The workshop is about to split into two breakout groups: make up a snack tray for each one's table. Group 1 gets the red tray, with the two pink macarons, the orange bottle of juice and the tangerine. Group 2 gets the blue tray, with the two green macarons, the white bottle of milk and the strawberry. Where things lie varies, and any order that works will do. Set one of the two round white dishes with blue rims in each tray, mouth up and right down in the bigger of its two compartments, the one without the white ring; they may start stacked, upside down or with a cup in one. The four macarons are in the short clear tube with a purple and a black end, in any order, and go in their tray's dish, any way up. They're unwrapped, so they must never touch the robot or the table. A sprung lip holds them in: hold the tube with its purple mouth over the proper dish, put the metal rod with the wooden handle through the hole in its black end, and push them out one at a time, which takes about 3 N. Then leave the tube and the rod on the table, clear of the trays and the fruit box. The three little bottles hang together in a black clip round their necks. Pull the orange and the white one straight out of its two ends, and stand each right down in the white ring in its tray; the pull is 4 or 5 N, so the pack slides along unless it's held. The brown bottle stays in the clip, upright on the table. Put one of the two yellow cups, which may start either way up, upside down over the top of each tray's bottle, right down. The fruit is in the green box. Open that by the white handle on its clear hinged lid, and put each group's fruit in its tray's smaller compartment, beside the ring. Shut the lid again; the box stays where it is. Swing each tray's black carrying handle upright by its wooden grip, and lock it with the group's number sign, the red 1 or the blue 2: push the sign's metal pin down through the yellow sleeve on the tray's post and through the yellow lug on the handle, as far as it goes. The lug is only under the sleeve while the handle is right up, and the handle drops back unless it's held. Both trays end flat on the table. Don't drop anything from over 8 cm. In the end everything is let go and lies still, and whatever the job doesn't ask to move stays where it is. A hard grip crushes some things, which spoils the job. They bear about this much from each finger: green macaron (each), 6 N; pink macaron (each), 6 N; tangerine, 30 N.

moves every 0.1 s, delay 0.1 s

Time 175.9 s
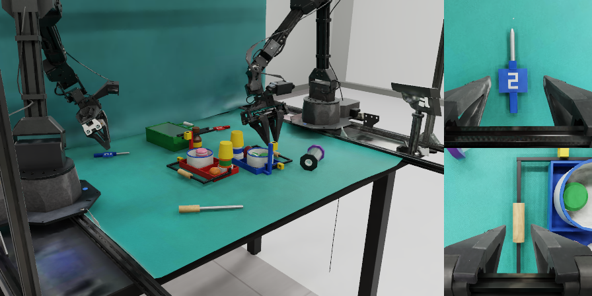C520 R534604543526590465422499438025 L412605545542590512526501403054

L500496502
L500497502
L500498501
L499498500
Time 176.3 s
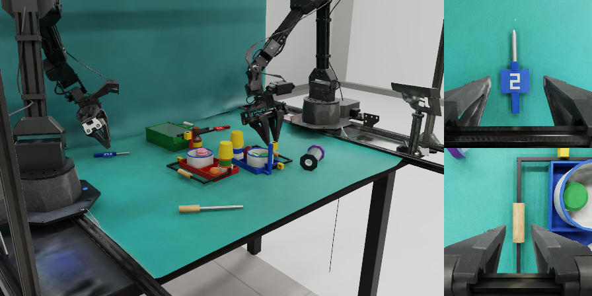C520 R534604543526590465422499438025 L412604546542590513525501403054

L499498501
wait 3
R504514498501500499500 L500516497499500500500
R508527496502500498500 L500531494497499499500
R508527492501500500500 L499534496498499499500
